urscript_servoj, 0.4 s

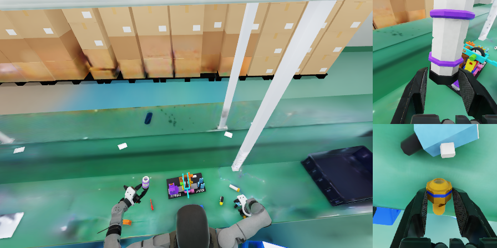R joints 99 -127 -48 10 99 28 14, 140 -340 20, -1 0 -100, 18 -98 0, 29. L joints 39 94 19 1 -86 -20 -47, 281 254 234, 74 -63 -24, -66 -76 -1, 36. Camera -47 25 1129, 66 -4 -75, -7 -100 -1
servoj([1.7237, -2.2179, -0.8420, 0.1760, 1.7294, 0.4874, 0.2375]) # right
rq_move(166) # right
servoj([0.6790, 1.6475, 0.3356, 0.0188, -1.5058, -0.3477, -0.8235]) # left
rq_move(143) # left

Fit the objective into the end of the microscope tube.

servoj([1.6409, -2.1563, -0.8363, 0.1170, 1.7059, 0.5516, 0.2279]) # right
rq_move(255) # right
servoj([0.4378, 1.6747, 0.0149, 0.0871, -1.4390, -0.4362, -0.8920]) # left
rq_move(255) # left
